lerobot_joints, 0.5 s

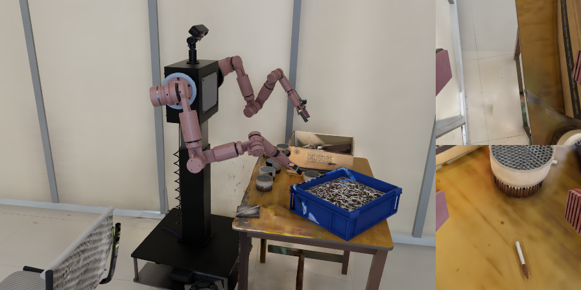R joints -76 89 94 -96 39 69 -40, 555 -105 99, 47 59 -66, 78 -62 1, 81. L joints -109 -87 95 -131 -1 113 -22, 551 442 199, 58 0 -82, -1 -100 0, 81. Torso joints 140. Base. Camera 752 -1850 856, -30 89 -34, 95 32 0
{"right_j1.pos": -76.4, "right_j2.pos": 89.4, "right_j3.pos": 93.8, "right_j4.pos": -96.2, "right_j5.pos": 39.0, "right_j6.pos": 69.0, "right_j7.pos": -39.8, "right_grip.pos": 99, "left_j1.pos": -108.6, "left_j2.pos": -87.2, "left_j3.pos": 95.2, "left_j4.pos": -131.3, "left_j5.pos": -0.7, "left_j6.pos": 113.4, "left_j7.pos": -22.0, "left_grip.pos": 100, "t1.pos": 140.2, "forward.pos": 0.0, "left.pos": 0.0, "turn_left.pos": 0.0}

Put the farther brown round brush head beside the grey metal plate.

{"right_j1.pos": -70.1, "right_j2.pos": 93.5, "right_j3.pos": 93.3, "right_j4.pos": -86.6, "right_j5.pos": 33.7, "right_j6.pos": 64.3, "right_j7.pos": -39.2, "right_grip.pos": 100, "left_j1.pos": -108.6, "left_j2.pos": -87.2, "left_j3.pos": 95.2, "left_j4.pos": -131.3, "left_j5.pos": -0.7, "left_j6.pos": 113.4, "left_j7.pos": -22.0, "left_grip.pos": 100, "t1.pos": 140.2, "forward.pos": 0.0, "left.pos": 0.0, "turn_left.pos": 0.1}
